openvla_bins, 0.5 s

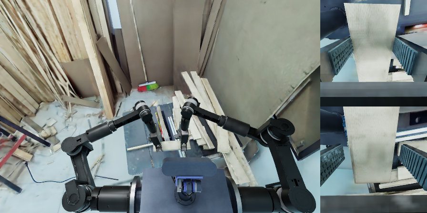R 141 251 1108, 3 63 78, -6 -78 63, 80. L 4 258 1102, 21 60 77, -7 -78 62, 60. Camera 1237, -3 -62 -78

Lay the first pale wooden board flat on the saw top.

173 114 110 129 148 154 244 77 97 155 125 90 79 146
